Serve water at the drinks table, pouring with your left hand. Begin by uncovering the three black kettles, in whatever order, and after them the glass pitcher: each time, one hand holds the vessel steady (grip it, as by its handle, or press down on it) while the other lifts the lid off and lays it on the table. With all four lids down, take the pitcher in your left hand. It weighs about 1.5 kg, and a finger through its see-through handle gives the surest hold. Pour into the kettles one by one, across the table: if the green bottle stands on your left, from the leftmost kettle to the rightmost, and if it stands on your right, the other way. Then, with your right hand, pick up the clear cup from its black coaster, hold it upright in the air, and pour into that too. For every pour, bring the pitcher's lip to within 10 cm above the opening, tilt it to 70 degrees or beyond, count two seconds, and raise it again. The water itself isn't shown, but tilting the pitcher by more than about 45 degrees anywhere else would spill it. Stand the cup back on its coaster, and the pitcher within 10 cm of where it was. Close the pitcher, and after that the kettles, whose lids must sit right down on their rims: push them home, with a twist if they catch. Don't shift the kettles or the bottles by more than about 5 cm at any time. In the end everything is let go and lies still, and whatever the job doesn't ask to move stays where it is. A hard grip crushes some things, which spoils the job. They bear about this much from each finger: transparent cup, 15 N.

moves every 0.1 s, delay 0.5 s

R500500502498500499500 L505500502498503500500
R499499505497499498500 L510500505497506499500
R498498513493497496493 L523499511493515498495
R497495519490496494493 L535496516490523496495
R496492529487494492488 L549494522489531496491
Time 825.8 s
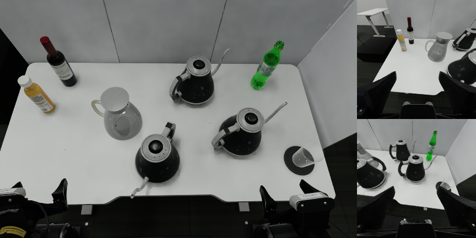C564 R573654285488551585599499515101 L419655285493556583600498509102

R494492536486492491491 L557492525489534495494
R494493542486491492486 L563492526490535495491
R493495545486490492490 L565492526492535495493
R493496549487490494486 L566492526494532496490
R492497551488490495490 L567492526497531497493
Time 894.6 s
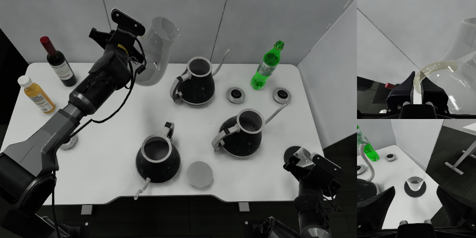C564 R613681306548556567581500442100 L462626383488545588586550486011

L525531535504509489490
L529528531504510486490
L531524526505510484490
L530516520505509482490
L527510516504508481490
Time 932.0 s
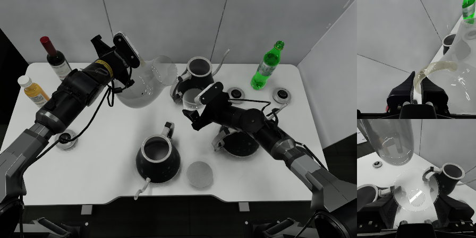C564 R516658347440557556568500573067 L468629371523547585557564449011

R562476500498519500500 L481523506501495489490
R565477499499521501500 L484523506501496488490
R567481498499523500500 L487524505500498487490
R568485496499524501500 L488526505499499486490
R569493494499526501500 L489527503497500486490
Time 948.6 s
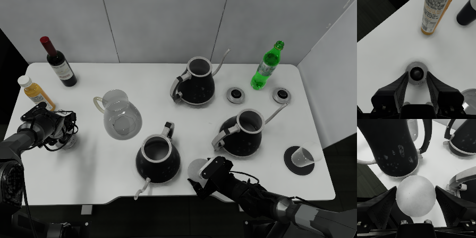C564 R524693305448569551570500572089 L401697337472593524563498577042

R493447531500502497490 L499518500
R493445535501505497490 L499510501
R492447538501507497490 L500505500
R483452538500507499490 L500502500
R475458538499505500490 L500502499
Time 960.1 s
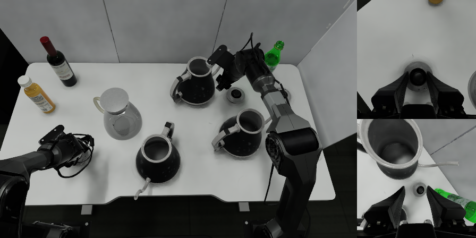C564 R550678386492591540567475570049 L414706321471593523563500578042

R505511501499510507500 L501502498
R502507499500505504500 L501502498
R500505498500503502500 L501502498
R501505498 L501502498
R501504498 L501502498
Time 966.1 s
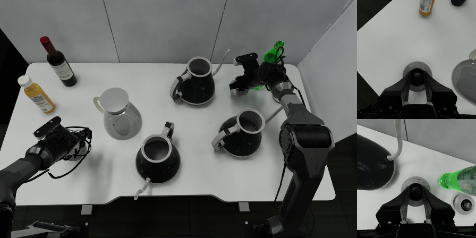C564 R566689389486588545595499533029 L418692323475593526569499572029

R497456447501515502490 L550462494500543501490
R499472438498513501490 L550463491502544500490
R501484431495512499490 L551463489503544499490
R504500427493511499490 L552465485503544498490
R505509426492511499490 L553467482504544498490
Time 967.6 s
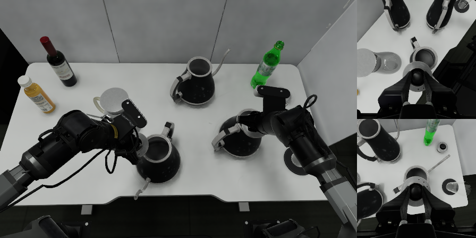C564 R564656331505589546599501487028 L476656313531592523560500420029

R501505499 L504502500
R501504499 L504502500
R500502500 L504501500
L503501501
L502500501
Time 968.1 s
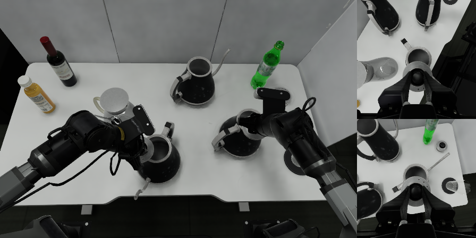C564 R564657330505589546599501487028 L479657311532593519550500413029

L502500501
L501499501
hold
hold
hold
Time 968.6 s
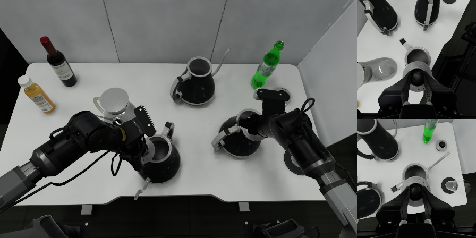C564 R564658330506589545599500487028 L480658311532593518549500413029

hold
R501501503
R501501507
R502502516
R503502524
R503503527
R502505526
R500508518
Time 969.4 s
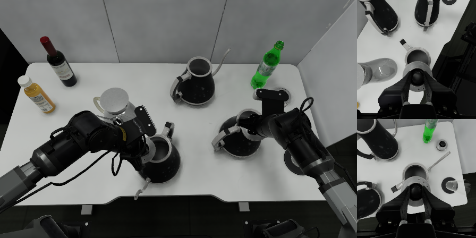C564 R564659330506589545599500487028 L481658311532593518549500413029

R500509512
R499509506
R500512502
R501513499
R501513499
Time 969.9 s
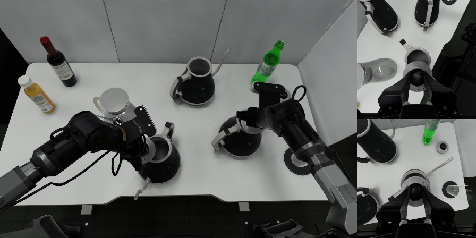C564 R565662338507590543599498486028 L481658311532593518549500413029

R501508499
R501504499
R502503498
R502503498
R501503498500501501515
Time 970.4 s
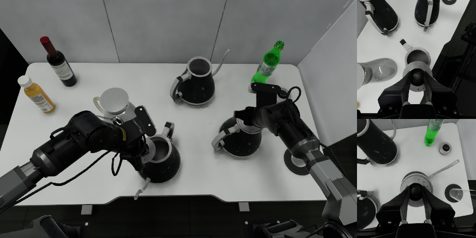C564 R565666341506589545599500488028 L481658311532593518549500413029

R501503498500501501515
R502503498499501500512
R501501498
R501501498
R501501498
R501501498
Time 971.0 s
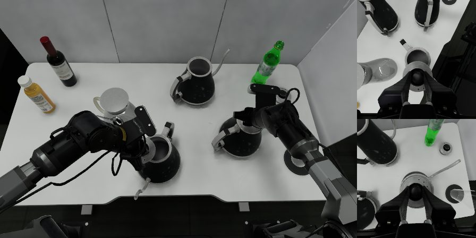C564 R565667341506589546599500488036 L481658311532593518549500413029

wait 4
R501494499 L503501502
R500488500 L507502504
R502475503 L515503507500501500490
R502463508 L522505510500502499490
R513467527502495498500 L524508511
R524479542500491496500 L524510511
R534499553498486496500 L518512508
R538512557498483497500 L511514505
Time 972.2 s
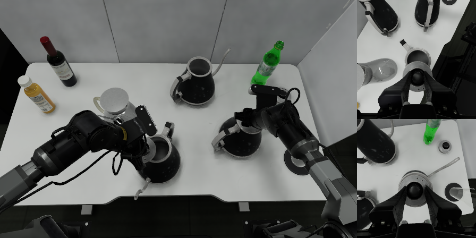C564 R565668340507589544599499487042 L481658311532593518549500413029

R539521557500482499500 L505515502
R539525558503481501500 L502517499
R539527558507484504500 L501516498
R540528558509486507500 L501515498
R542530555512489509500 L501510498
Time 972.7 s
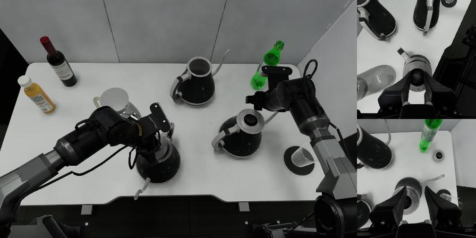C564 R575661352507591540600495494042 L489662316533593518547500412029

R544531553515490510500 L501507498
R545530548518488507500 L501505498
R545528544520486504500 L501505498
R540522537520485500500 L501505498
R536517532520485497500 L501504498
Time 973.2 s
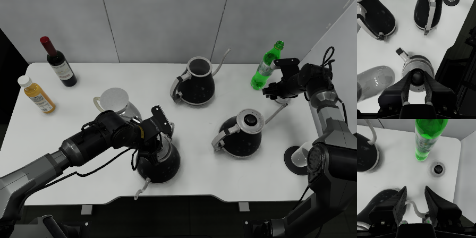C564 R593677371494592538599501515042 L490666316534592519548500412029

R527508525517489495500 L500503499
R520502520514492495500 L500503499
R512495515510496496500 L500503499
R507491512507499497500 L500502499
R505490510506500497500 L499502499499500501515
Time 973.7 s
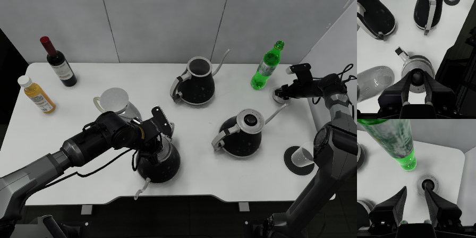C564 R609694385477584549595509530042 L490667316534592518548500412029

R505490510505501498500 L499502499499500501515
R505490509505501498500 L499502499500500501512
R504490509504501498500 L498501500
R504492507504501498500 L498501501
R502494505 L498501500
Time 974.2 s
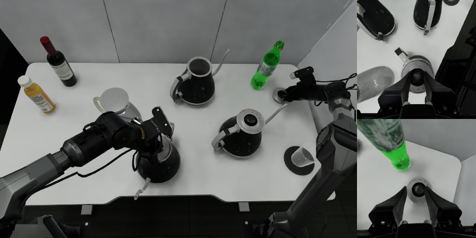C564 R615699389472578556591503542042 L490667316534592518548500412030

R501497502 L498501500
R500498501
hold
hold
hold
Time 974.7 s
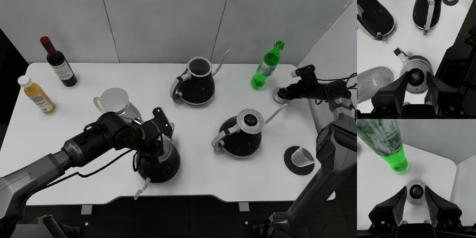C564 R616698391473576559591500541042 L491667316534592518547500412042

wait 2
R499503500 L499495500
R499508500 L500489500
R499517499 L499476500499500500500
R498527498 L500463500499499499500
R497529498 L487458495498493495509
R497528497497499501500 L473457489496487491509
R497520497497499501500 L457463482496481488514
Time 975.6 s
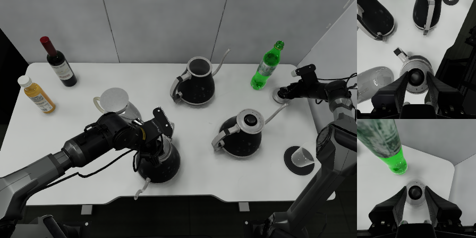C564 R616697392474576560591499541042 L490667316534592518548500412042

R497513497 L448471476495477487510
R498509498 L444480473497475487513
R498508498 L444484473500474488509
R498508498 L446488474505474489512
R498508498 L447491475508473490508
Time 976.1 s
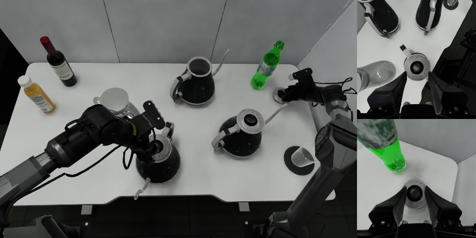C564 R616703392475575561591498541042 L484657313534593517555496416053

R498507498 L449495476511473492512
R498504498 L449497478514473494508
R499502499 L449498481517473497511
R499501499 L449499482519473499508
R499501499 L450500483521472502511
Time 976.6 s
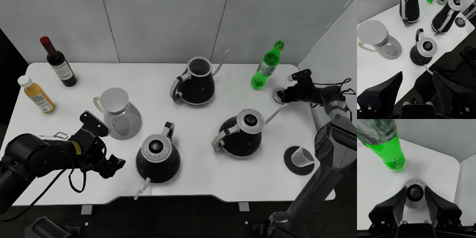C564 R616704392474576560591498541042 L459652302538588530580485442073

L451500483523471503508
R499501499500500500460 L458500484522475505508
R499501499500500500460 L464499485520479505505
R499501500500500500472 L472496491515484505500
R500500500500500500472 L480494494512488504500
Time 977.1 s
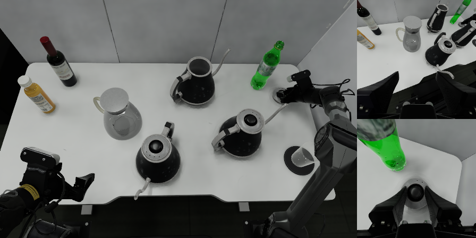C564 R616705391474576559591499541042 L437653292525577559596489475091

R499497500500500500472 L490492498508493502500
R499495500 L496491500506497501500
R499487500 L499490501505499501500
R499479500 L499489501505500501500
R500472501 L499489501505500501500
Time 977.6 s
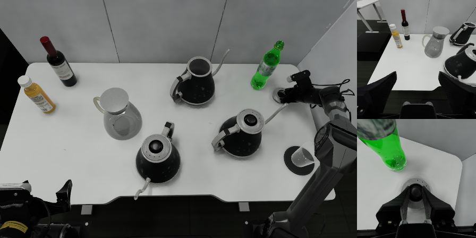C564 R616705391474576559591499541028 L421657285498561579600498505100

R500467502 L500489501505500500500
R501470503 L500490501505500500500
R502473504 L500492501504500500500
R502480504 L500494501
R502484504 L500497500
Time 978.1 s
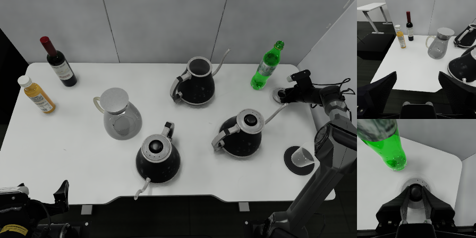C564 R616705391474577559591499541028 L419657285494560580600499509100

R502486504
R502486504
R501489503
R501493502
R500497501
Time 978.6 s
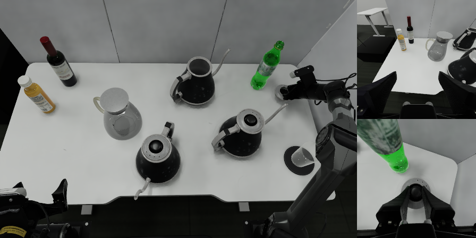C564 R616699390474577558591500541028 L419655285493556582600499509100

hold
hold
hold
R497497498499501501490
R494495496497502501490
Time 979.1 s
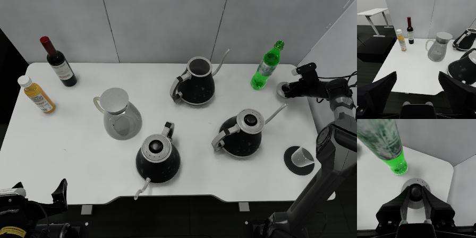C564 R616695391474576559591499541028 L419655285493556583600498509100

R486487490492506502490
R478482484488509504490
R463475477485506502490
R452470473485502499490
R442468477489497497490
R437467483493494497490
R436467494499496498490
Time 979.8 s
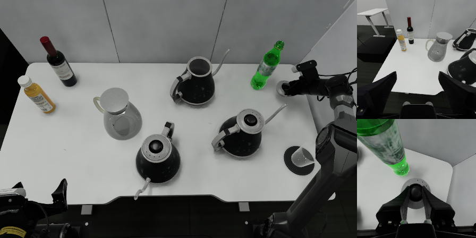C564 R614691391476578558593501537028 L419655285493556583600498509100

R436468502503498498490
R437468507505504500490
R438468510507508500490
R439468512508512501490
R440468512508514501490
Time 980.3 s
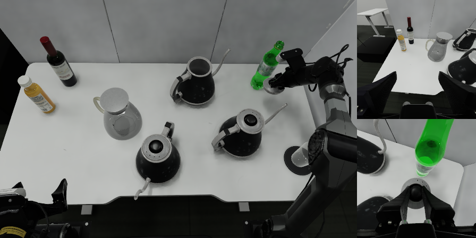C564 R591675384477586546592504539028 L419655285493556583600498509100

R442472508508517502490
R442475505507518503490
R443483501507520503490
R443489499506520504490
R449504497504518502490
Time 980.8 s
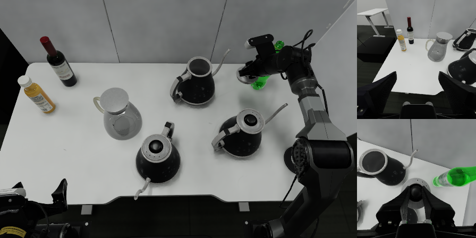C564 R563661385480583552594501534028 L419655285493556583600498509100

R455514496503516500490
R469517498502512498490
R480516499502508498487
R492512501501504498500
R499509503
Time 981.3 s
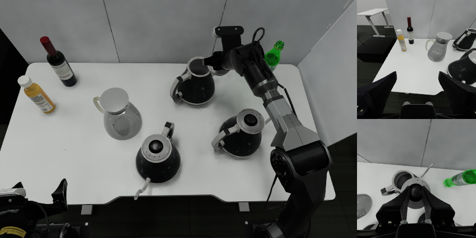C564 R539652385491578562599502512028 L419655285493556583600498509100

R500500500500500500500
R500500500
hold
hold
R501502501
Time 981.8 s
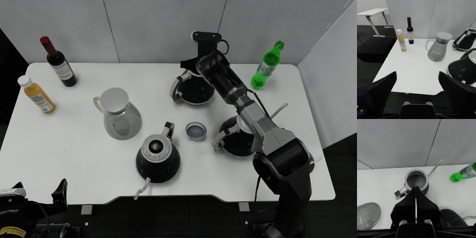C564 R525654383500575566600502497000 L419655285493556583600498509100

R501502501
R501502501
R499504497499497498514
R498507492499494496505
R495514480497486491500
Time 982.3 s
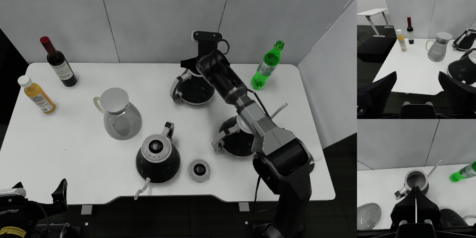C564 R525654383500575566600502497000 L419655285493556583600498509100

R493521469495479487500
R488527458494471484509
R487531452494466483509
R487532448496463484510
R487532447498462485506
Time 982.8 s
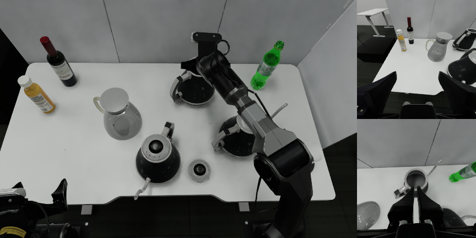C564 R525655381500576565600500500003 L419655285493556583600498509100

R487532445500461487508
R488531444501461488506
R489532442503462491509
R490531442504463493506
R492532440505466496509
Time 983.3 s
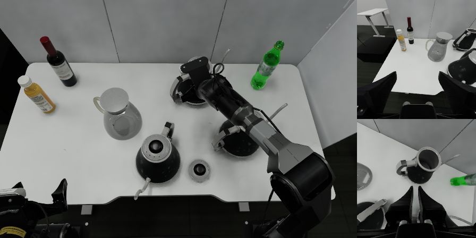C564 R522665363491582557589480542012 L419655285493556583600498509100

R493532439506468499507
R497534440503478506510
R500534441501487511507
R506532454494507518507
R511530466489522522505
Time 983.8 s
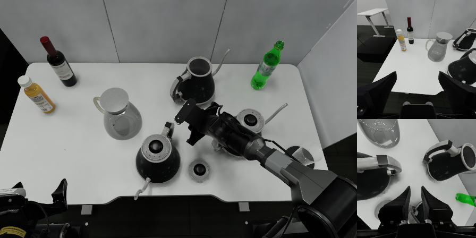C564 R518677339475583549551468580026 L419655285493556583600498509100

R515525480486531522500
R517521489486534520500
R515515494489528515500
R512511497493521510500
R508508498496512505500
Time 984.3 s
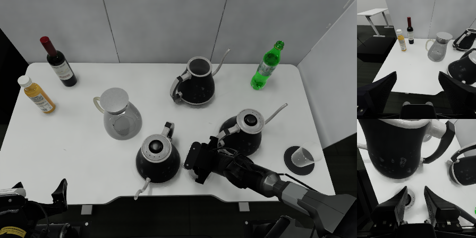C564 R518689317457580543534471589039 L419655285493556583600498509100

R505507498498506502500
R504506497
R504506497
R503507497
R503507497
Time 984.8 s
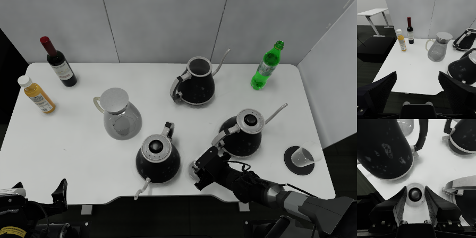C564 R524696311455576548571497571041 L419655285493556583600498509100

R503505497
R502504498
R501502499
hold
hold
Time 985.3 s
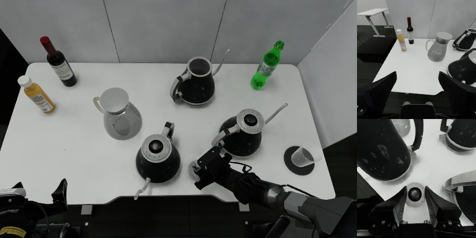C564 R525696312456575549574499567041 L419655285493556583600498509100

hold
R499504498
R499508497
R499516497499499500500
R499521498
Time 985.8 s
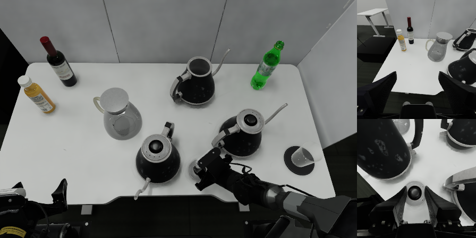C564 R526698311457576549574499567041 L419655285493556583600498509100

R498519499
R498514500
R499507501
R500502501
hold
